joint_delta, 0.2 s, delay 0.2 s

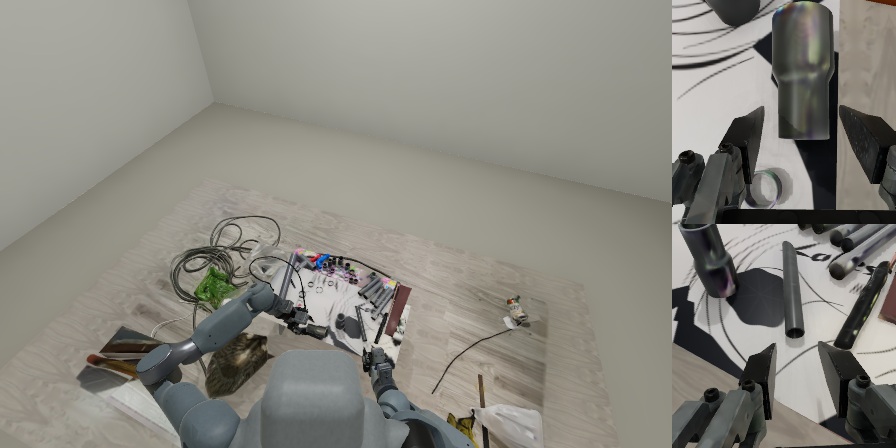R joints -94 32 6 140 50 -16 45, 352 -184 52, 81 13 -58, 16 -99 0, 31. L joints 12 -43 33 -94 -10 13 66, 440 46 26, -3 -59 -81, -94 29 -17, 53. Camera -88 -18 1243, 68 -3 -74, 0 -100 3

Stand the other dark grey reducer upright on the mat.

R500500500500500500500499 L504499500504500494495447
